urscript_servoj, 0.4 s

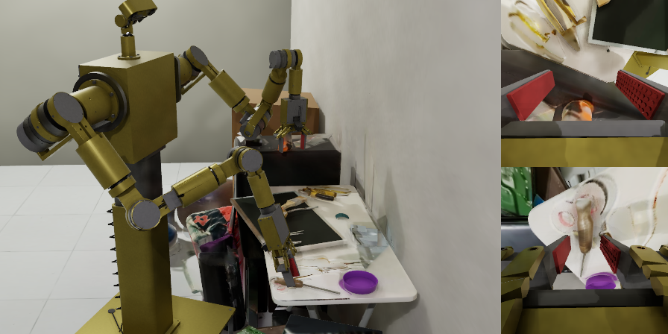R joints -54 92 -135 83 11 -95 43, 609 -243 26, 34 2 -94, -5 100 1, 44. L joints -130 -76 113 -115 -45 143 -3, 413 425 156, -2 -1 -100, -70 -71 2, 83. Camera 983 -1618 864, -32 88 -34, 94 34 0
servoj([-0.9397, 1.6113, -2.3590, 1.4484, 0.1877, -1.6602, 0.7438]) # right
rq_move(119) # right
servoj([-2.2743, -1.3329, 1.9662, -2.0101, -0.7877, 2.4964, -0.0609]) # left
rq_move(0) # left

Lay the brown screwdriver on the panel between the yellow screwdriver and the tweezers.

servoj([-0.9447, 1.6106, -2.3602, 1.4431, 0.1810, -1.6550, 0.7485]) # right
rq_move(255) # right
servoj([-2.2667, -1.3349, 1.9680, -2.0185, -0.7858, 2.4981, -0.0660]) # left
